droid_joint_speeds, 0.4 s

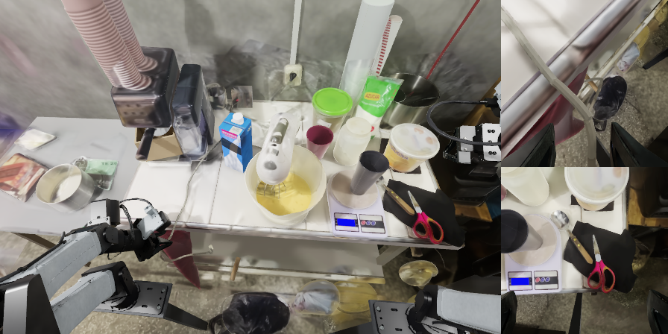R joints -14 77 98 -84 -6 -10, 271 -408 314, 46 -1 -89, -3 -100 -1, 98. L joints 18 56 10 -29 35 60, 164 313 8, 38 -47 -79, -74 -67 4, 42. Camera -84 -2 732, 58 9 -81, 8 -100 -5

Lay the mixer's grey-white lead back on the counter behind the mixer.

[0.00, 0.00, 0.00, 0.00, 0.00, 0.00, 0.00, -0.04, 0.02, -0.02, 0.07, -0.02, -0.05, 1.00]
